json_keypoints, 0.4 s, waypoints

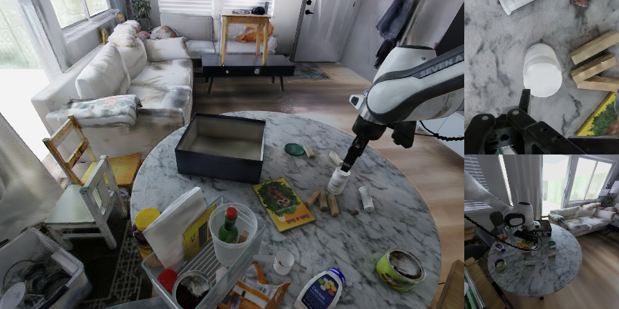R 507 -192 146, 3 3 -100, -19 98 2, 81. Camera 358 441 591, 57 -53 -63, -65 -76 5
{"arm": {"points": [503.2, -195.1, 266.3, 516.6, -241.5, 145.5, 497.4, -142.8, 147.4]}}

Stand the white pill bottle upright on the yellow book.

{"arm": {"points": [516.5, -216.1, 244.8, 528.1, -264.8, 124.7, 505.1, -167.3, 124.8]}}
